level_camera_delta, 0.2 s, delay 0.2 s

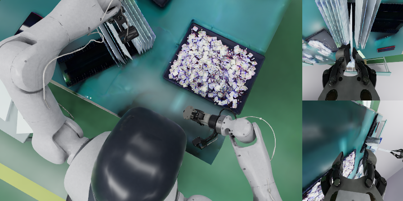R 162 1084 123, -75 58 31, -54 -81 23, 60. L -142 912 476, 0 98 21, -87 10 -48, 2. Camera 1195, 0 99 17, 100 0 0

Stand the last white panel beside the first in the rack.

R500500500500500500501 L506573500498500500498
